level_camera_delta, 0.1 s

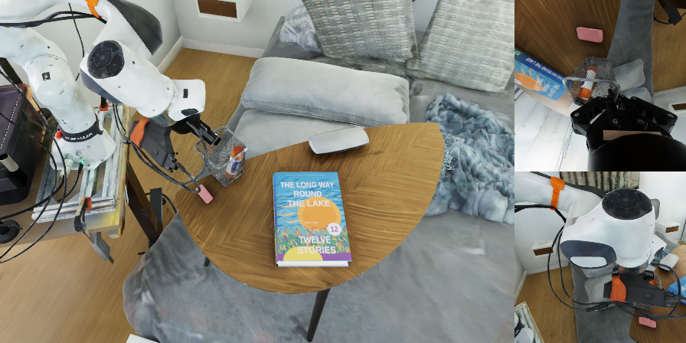R -106 657 559, 42 87 25, -67 10 74, 5. Camera 748, 0 82 57, 100 0 0

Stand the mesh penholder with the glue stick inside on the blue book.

R499497500500500500496
